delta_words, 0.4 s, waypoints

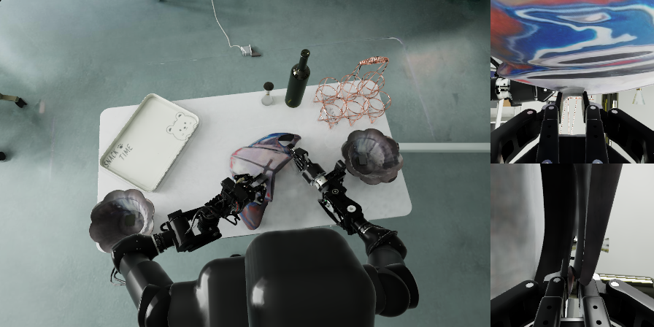R 164 1100 420, -53 20 82, -8 -98 18, 10. L 48 1053 283, 64 47 61, -72 8 69, 27. Camera 1166, -1 95 31, 100 1 0

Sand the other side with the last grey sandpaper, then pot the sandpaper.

R down 10 near 5 tipnear 1 tipright 1 close 10 L right 14 up 2 near 9 tipaway 1 cw 2 tipleft 3 close 27
